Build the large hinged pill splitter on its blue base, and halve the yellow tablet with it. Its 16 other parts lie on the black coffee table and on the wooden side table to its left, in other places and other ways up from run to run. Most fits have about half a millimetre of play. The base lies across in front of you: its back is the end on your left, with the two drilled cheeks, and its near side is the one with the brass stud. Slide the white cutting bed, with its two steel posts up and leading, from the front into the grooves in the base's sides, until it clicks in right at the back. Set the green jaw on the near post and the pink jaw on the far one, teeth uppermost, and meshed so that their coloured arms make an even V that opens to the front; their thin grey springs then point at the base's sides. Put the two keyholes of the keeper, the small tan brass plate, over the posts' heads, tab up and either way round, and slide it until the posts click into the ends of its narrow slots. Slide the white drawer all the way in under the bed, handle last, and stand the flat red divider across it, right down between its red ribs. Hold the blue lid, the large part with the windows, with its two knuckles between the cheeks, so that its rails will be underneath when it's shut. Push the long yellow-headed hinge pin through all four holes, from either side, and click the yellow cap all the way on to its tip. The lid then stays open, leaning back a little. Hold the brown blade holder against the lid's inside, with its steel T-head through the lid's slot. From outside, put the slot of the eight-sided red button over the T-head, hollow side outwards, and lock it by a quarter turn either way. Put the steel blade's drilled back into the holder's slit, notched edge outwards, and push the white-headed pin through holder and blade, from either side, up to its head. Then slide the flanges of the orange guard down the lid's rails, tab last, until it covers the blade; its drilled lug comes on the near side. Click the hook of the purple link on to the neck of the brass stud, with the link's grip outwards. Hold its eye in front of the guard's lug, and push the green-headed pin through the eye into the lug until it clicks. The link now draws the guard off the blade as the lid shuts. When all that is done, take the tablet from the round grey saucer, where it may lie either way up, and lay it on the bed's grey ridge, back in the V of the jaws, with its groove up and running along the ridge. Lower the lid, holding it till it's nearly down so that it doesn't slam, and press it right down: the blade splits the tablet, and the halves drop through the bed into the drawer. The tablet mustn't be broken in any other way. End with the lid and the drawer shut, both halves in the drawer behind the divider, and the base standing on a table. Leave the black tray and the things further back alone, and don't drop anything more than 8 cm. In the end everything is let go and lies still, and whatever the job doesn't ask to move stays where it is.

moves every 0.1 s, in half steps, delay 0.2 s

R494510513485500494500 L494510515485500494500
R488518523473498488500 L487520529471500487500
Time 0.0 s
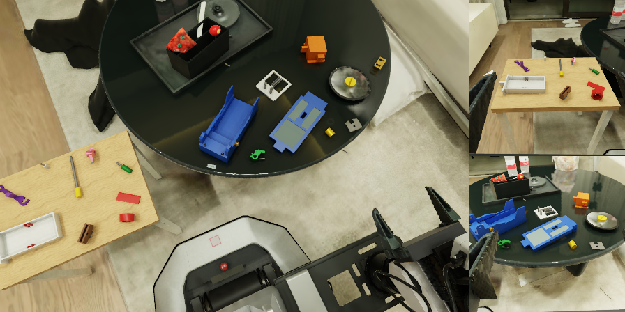C570 R574623275464503593593502536100 L421618209461502592592500539101

R473526556453498482500 L469526569452500479500
R463524584443500477500 L456524599444498473500
R451534610439500475500 L446532622442498472500
R442538630439498475500 L437536638445498476500
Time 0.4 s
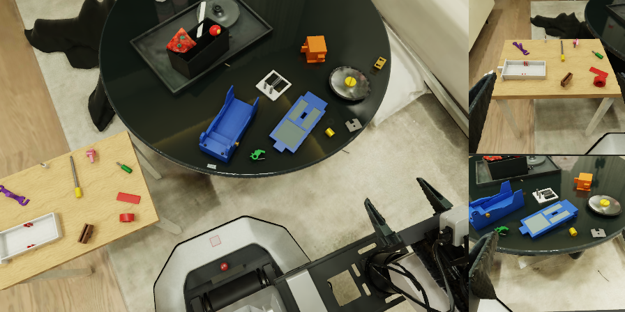C570 R572625281465522591593502536100 L418620217462524589592500540101

R435548646445498476500 L442538651458502481500
R430556657449498477500 L448538656469506486500
R430574657452498481500 L480532653484516491500
R434590654453496482500 L507520643497522497500
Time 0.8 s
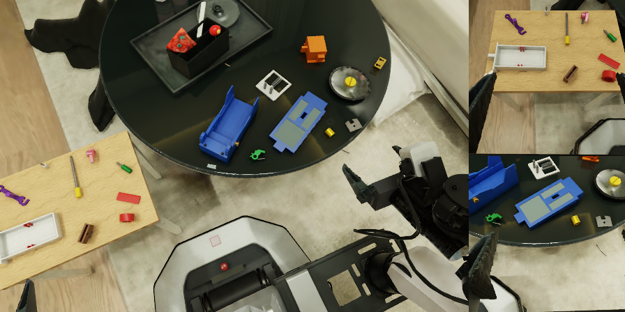C570 R564627298469548582594501535100 L407625241466552578591499540101

R439604642452496481500 L537516633504528500500
R445608629453496482500 L555516632508532501500
R459590593463496486500 L571528626508534501500
R472564564474498489500 L578532620508532501500
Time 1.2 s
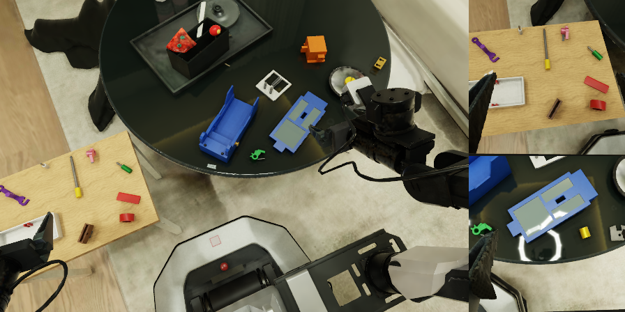C570 R554640323475571566593500536100 L409629268479554581596498526101

R484530532487498494500 L587542609509532500500
R489508515 L595546601509532500500
R496500500 L603556589506530501500
R496498500 L608560581509530500500
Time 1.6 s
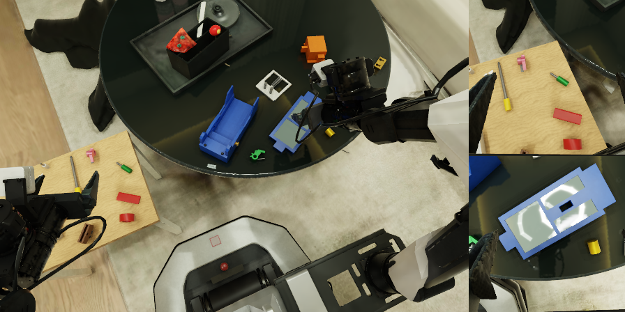C570 R549651334479582553593500537100 L424635291497549587600498505101

R496498500 L614566568509530500500
R496498500 L615572557506530501500
L620574545507530499500
L622574536510528498500
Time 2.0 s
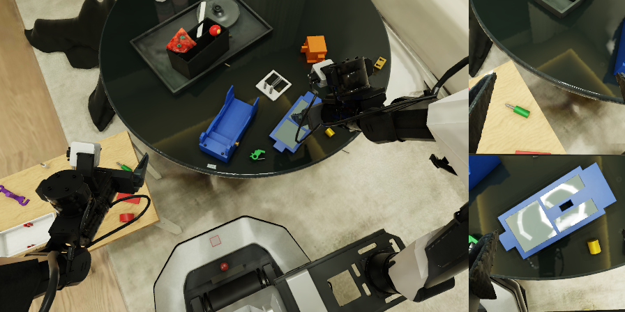C570 R549651334479582553593500537100 L445647306514543589599498485101

L624580522507528499500
L624584511507528499500
L619582503507528499500
L614582496507526499500
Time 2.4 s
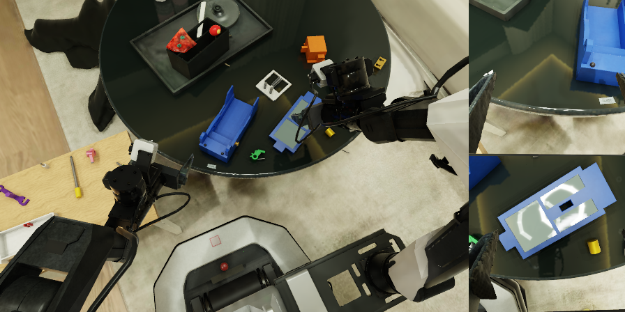C570 R549651334479582553593499537100 L468662312531538587594499467101

L576556505504516500500
L540532518500506500500
L513504519
L506490511
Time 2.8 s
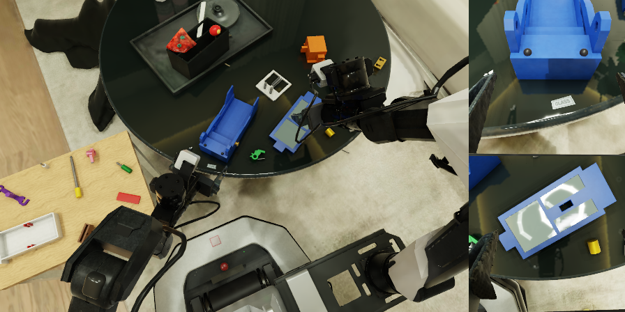C570 R549651334479582553593499537100 L487678313543537582589500454101

L503494503
L502494501
L501494503
hold
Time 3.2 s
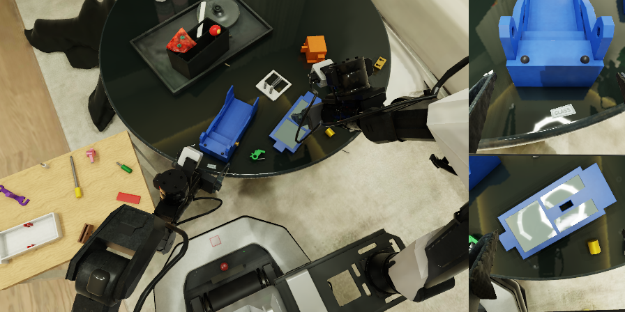C570 R549651334479582553593499537100 L487676314543536583589500454101

L507500514
L512502523503500499500
L513500525
L508510512
L508508508
L509506510
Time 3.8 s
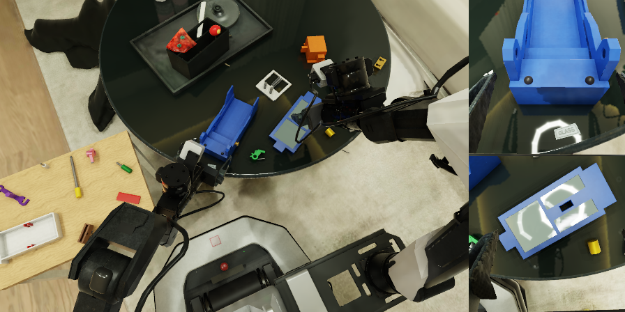C570 R549651334479582553593500537100 L488675319543534584589500454101

L510506513
L508506512
L509506510
L507506510
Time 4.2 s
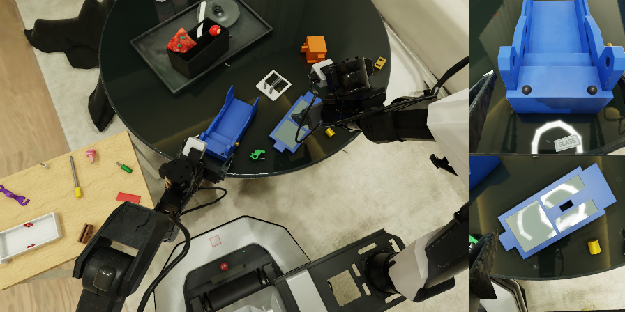C570 R549651334479582553593500537100 L490676321543534584589500454101

L507506505
L502506501
L503504499
L501504498
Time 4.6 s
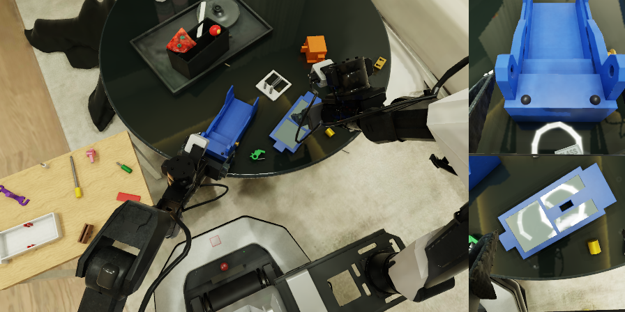C570 R549651334479582553593500537100 L491676323543534584589500454101

L501504498
L501504498
L501504498
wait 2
L500500500500502500470
L500500500500502500470
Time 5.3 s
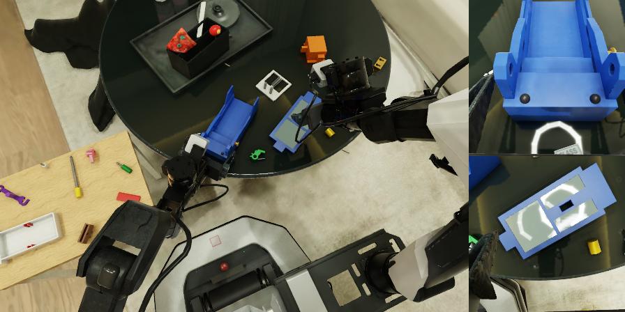C570 R549651334479582553593500537100 L491676323543534584589500454101

L500500500500500500482
L500500500500500500488
L498500499500500500487
L500500500500500500487
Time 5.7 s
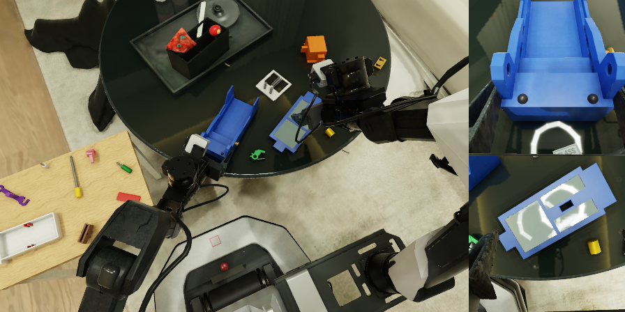C570 R549651334479582553593500537100 L491676322544534583588500453084

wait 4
L496498500502504501490
L491496500502506501490
L488494501503512499490
L486492502503518499490
L481496503500522500490
L477500503500524500490
L474500504500528500490
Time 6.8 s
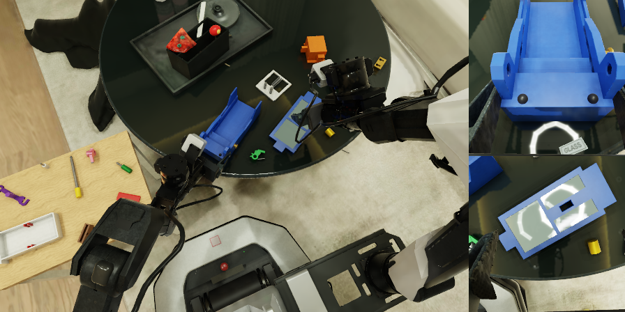C570 R549651334479582553593500537100 L490676322554534577582500442084

L472500503500530500490
L469498506500528500490
L468498508500528500490
L472500509500530500490
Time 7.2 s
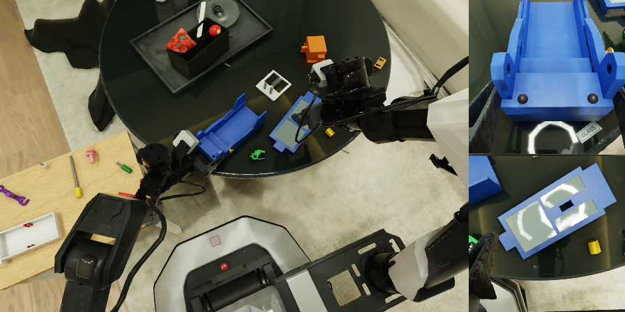C570 R549651334479582553593500537100 L487676321571534562566500425084

L474498510500528500490
L480500511501516498490
L481498509501514498490
L482500507500522500490
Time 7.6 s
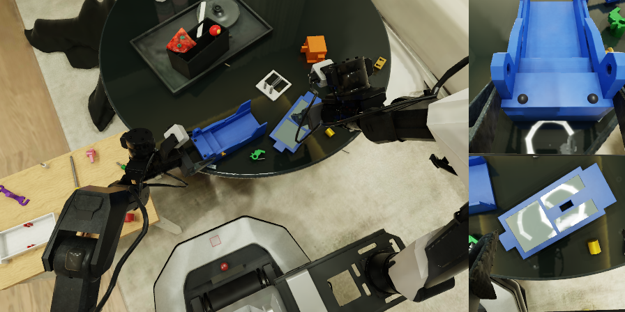C570 R549651334479582553593500537100 L484676322581534548551500414084

L482500507500522500490
L483498510500518500490
L487498510500512500490
L488500508500506500490
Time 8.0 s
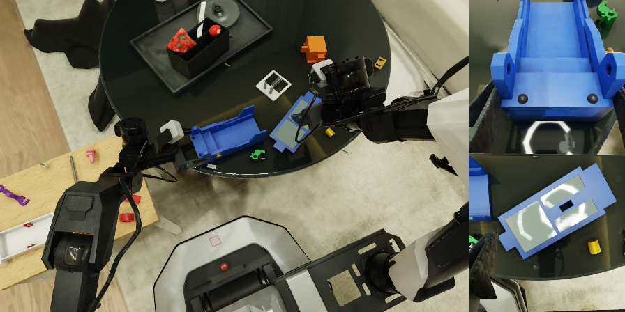C570 R549651334479582553593500537100 L482676322587534535538500407084

L491500505
L492500503
L492500503
L494498504
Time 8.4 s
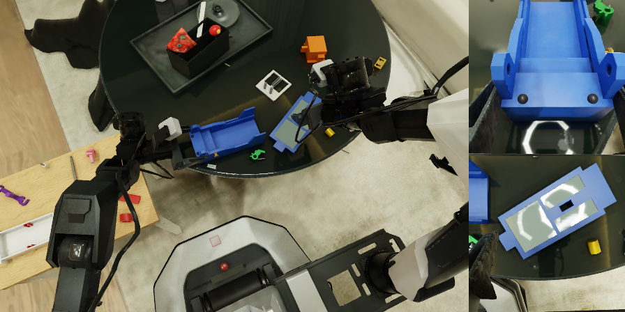C570 R549651334479582553593500537100 L481676323589534531533500406084

L494500504
L495500502
L495498502
L496500500
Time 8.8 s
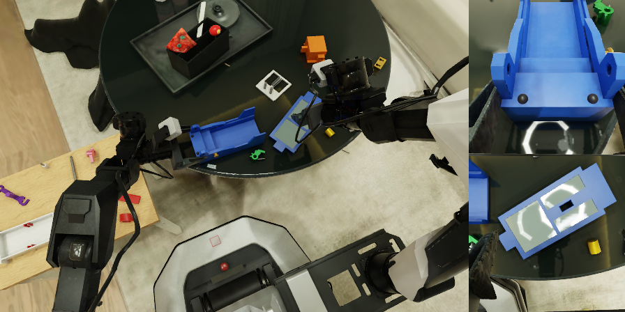C570 R549651334479582553593500537100 L481676323589534531533500406084

L496498500
L495498502
L497498503
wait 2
L504496500501500498516
L510494498501502498516
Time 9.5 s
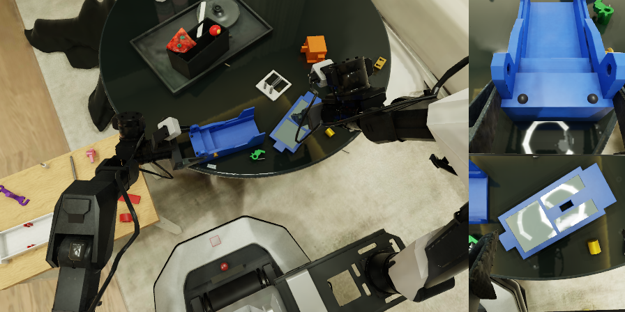C570 R549651334479582553593500537100 L481676323589533531533500406084

L496492494500502500511
L491492485
L498492486
L496488489
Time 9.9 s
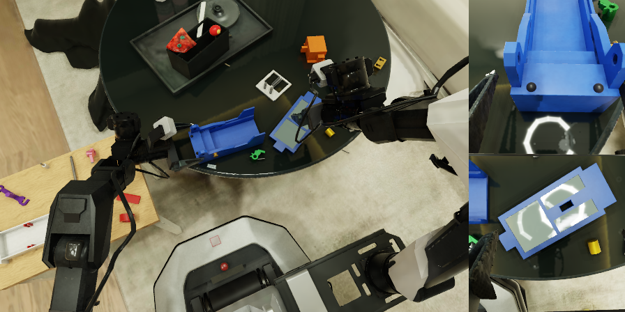C570 R549651334479582553593500537100 L478676323588534532534500406098

L499490488
L499490488
L504492491
L509492491
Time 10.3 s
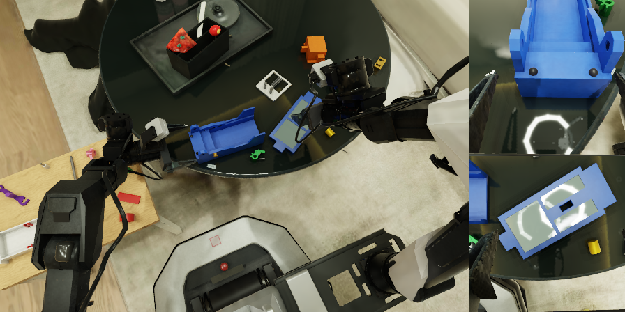C570 R549651334479582553593500537100 L473675322588534533535500406099

L509492489
L505492489
L502492490
L504492491
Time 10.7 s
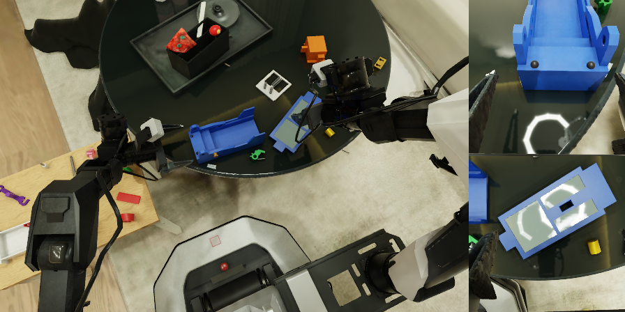C570 R549651334479582553593500537100 L471674321588534533535500406099

L512494492
L518496493
L520498494
L520498494
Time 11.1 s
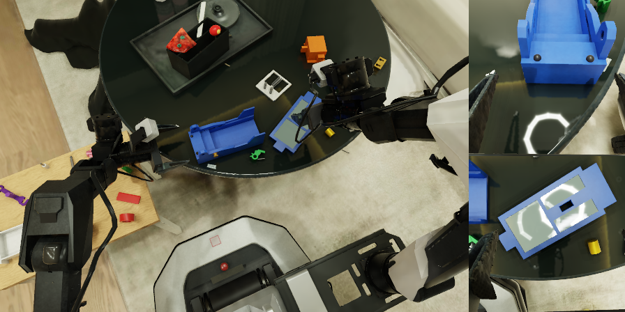C570 R549651334479582553593500537100 L469674321588534533535500406099

L520496494
L515496496
L511498496
L505498498
